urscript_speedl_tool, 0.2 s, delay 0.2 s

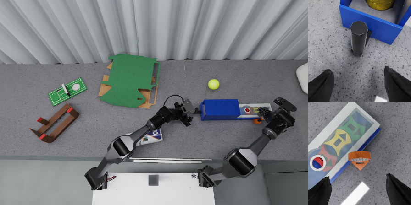R 595 913 290, 28 91 29, 71 1 -71, 64. L 200 998 342, 61 74 29, 43 0 -90, 59. Camera 1056, 0 92 38, 100 0 0

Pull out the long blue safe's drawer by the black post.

speedl(in_tool([0.006, 0.001, 0.006, 0.00, 0.02, 0.00]), a=5) # right
rq_move(93) # right
speedl(in_tool([0.018, 0.002, -0.017, 0.01, 0.05, 0.01]), a=5) # left
rq_move(107) # left
